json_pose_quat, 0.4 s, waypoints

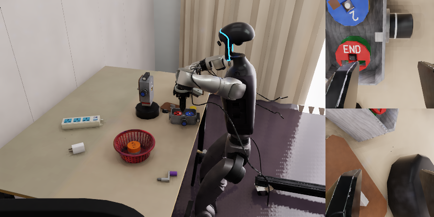R 300 -77 83, 10 84 -54, 56 40 73, 44. L 231 52 102, -2 -3 -100, -30 95 -3, 46. Camera -97 1120 756, 32 -80 -51, -93 -37 0
{"right": {"position": [0.300, -0.077, 0.083], "rotation": [0.100, -0.278, -0.831, -0.471], "gripper": 0.044}, "left": {"position": [0.231, 0.052, 0.102], "rotation": [0.010, 0.150, -0.988, 0.015], "gripper": 0.046}}

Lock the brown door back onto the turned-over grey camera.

{"right": {"position": [0.308, -0.074, 0.081], "rotation": [0.092, -0.209, -0.913, -0.340]}, "left": {"position": [0.232, 0.053, 0.102], "rotation": [0.010, 0.150, -0.989, 0.015], "gripper": 0.045}}
